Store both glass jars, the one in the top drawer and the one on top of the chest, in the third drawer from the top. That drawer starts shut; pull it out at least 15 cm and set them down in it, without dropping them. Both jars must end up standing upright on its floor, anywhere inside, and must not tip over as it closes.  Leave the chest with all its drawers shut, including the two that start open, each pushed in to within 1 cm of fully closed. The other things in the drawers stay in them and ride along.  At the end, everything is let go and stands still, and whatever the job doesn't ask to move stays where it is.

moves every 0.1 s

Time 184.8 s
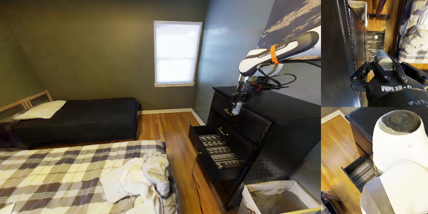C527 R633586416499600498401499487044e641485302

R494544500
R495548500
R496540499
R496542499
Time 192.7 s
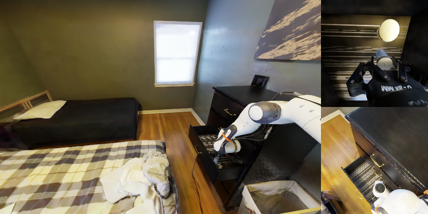C527 R631722421500600501401500487066e637560361

R501438494
R500423492500500494479
R499415488501499489479
R487420484503499482483
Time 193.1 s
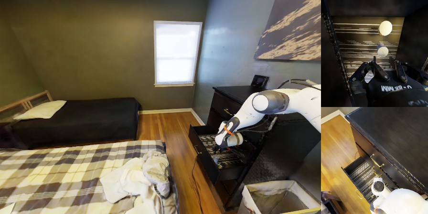C527 R631703424506600505401506486048e631545358

R473428480504498479493
R460450478504499480460
R454470479504499482460
R456485482503499483460
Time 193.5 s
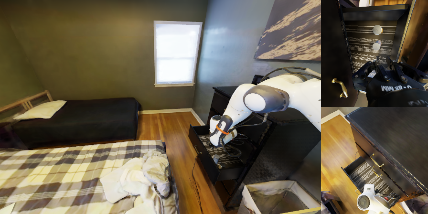C527 R618686421525596511405526486026e606533347

R476496487502500488469
R479501493502500489479
R478505496502500488489
R472507497503499487500
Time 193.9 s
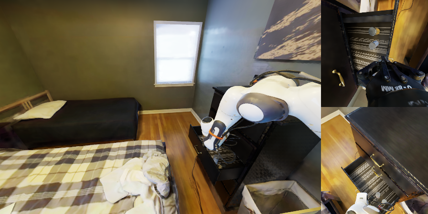C527 R608684417535593514408537487000e592534337

R473508499502498488500
R469515500503498486500
R468522501504498484500
R473524503504498485500
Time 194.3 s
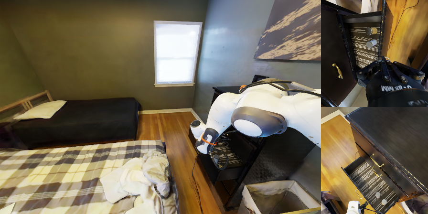C527 R597684416546587518413548488000e581540330

R479536504504498484500
R488547505505498483500
R495551507504498483500
R505557509504497484500
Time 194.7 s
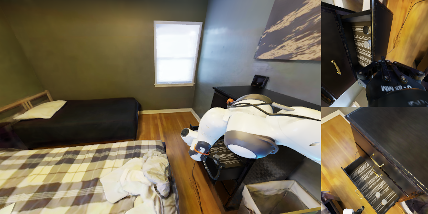C527 R591693415557579522421560490000e574554324

R512559509504497484500
R513548509503498488500
R520538509502498491500
R526528508501498493500
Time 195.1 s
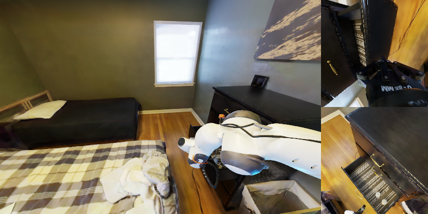C527 R595704417565571527428569492000e573568324

R533518507499499495500e510517513
R537514505498499497500e511508515
R542513505
R548512504
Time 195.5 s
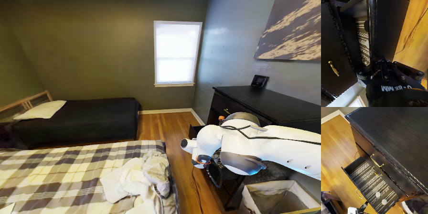C527 R603706420567569529430571492000e574571326

R544512500497500501500
R553510499497501500500
R559509498497501499500
R555509498496500499500
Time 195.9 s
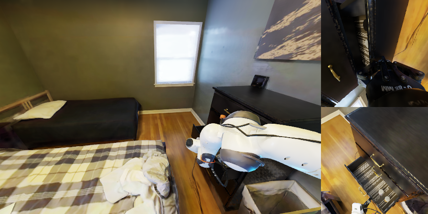C527 R613706422566569529430571493000e576571328

R559509498496500499500e517500521
R562509499496500499500e519500523
R556509498496500500500
R558509498496501500500
